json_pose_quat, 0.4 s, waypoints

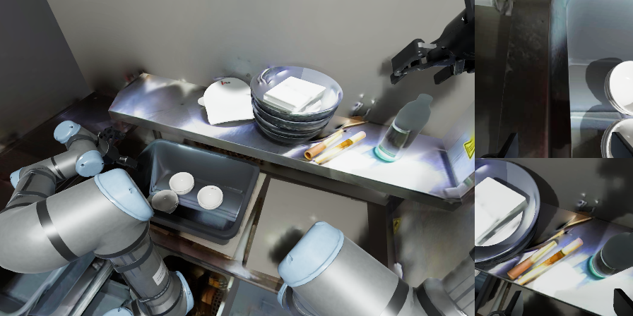R 374 -356 733, 50 0 -87, 2 -100 1, 87. L 587 463 199, 34 -26 -90, -31 -94 15, 87. Camera -91 1 974, 69 0 -72, 2 -100 2
{"right": {"position": [0.374, -0.356, 0.733], "rotation": [0.002, 0.966, 0.008, 0.259], "gripper": 0.087}, "left": {"position": [0.587, 0.463, 0.199], "rotation": [0.106, 0.966, -0.140, 0.191], "gripper": 0.087}}

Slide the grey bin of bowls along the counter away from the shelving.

{"left": {"position": [0.612, 0.445, 0.159], "rotation": [0.107, 0.966, -0.139, 0.189]}}
